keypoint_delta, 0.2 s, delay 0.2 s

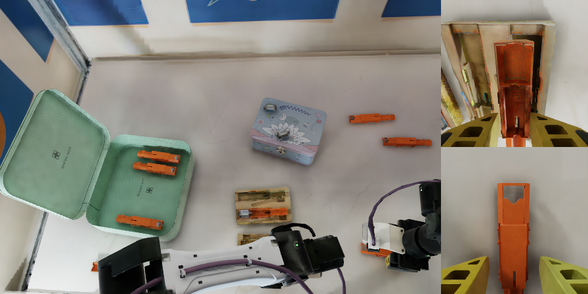R 309 833 144, -20 98 4, 18 0 98, 37. L 33 806 125, -10 97 20, -4 19 -98, 22. Camera 856, -8 89 46, 100 10 0

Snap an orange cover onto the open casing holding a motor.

R500500500506500530494500470 L500500500501498511500502490
